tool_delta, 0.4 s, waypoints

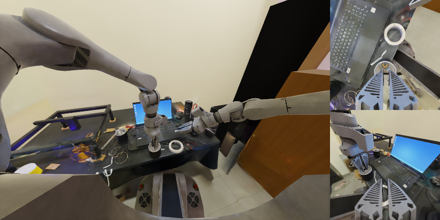R 95 445 487, -74 61 28, 35 0 94, 18. L -70 511 411, 0 100 -1, 63 -1 -78, 19. Base. Camera 613, 0 51 86, 100 0 0

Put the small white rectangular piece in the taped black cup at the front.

R500500500500500500501 L501499519500500500499 B500500500
